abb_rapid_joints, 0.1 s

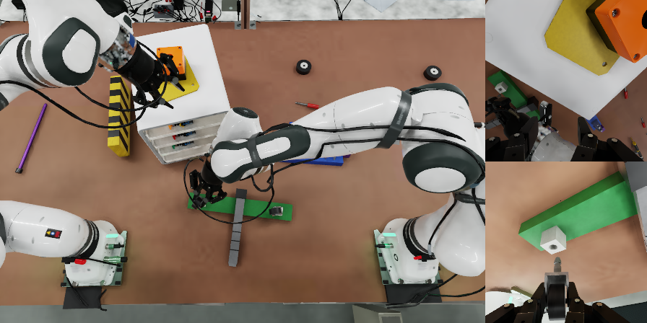R joints 48 34 27 -107 43 145 71, 117 163 116, -46 41 -78, -60 -80 -6, 28. L joints -12 -30 -20 -136 -35 115 -70, 334 202 389, 0 -42 -91, 81 -53 25, 50. Camera -98 20 1039, 36 0 -93, -1 -100 -1
T_ROB_R: MoveAbsJ [47.8,33.6,26.6,-107.2,42.5,145.3,70.7], vmax, fine, tool0;
T_ROB_R: g_MoveTo 28.3;
T_ROB_L: MoveAbsJ [-11.6,-30.1,-20.0,-135.5,-35.3,114.7,-70.4], vmax, fine, tool0;
T_ROB_L: g_MoveTo 49.7;

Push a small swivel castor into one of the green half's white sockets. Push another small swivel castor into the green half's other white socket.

T_ROB_R: MoveAbsJ [48.2,34.2,26.3,-106.5,41.9,145.2,71.6], vmax, fine, tool0;
T_ROB_R: g_MoveTo 0.0;
T_ROB_L: g_MoveTo 49.9;
